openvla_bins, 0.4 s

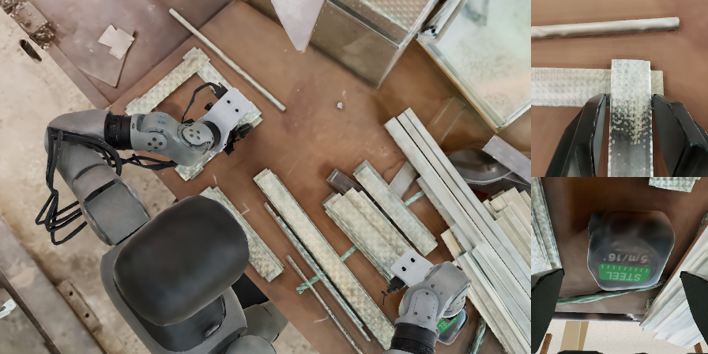R 289 221 994, 19 39 90, 75 -65 13, 82. L -45 -108 1106, 50 -33 80, 67 73 -11, 34. Camera 1090, 0 -17 -99

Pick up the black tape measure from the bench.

132 131 139 128 129 130 255 128 128 127 128 128 128 136
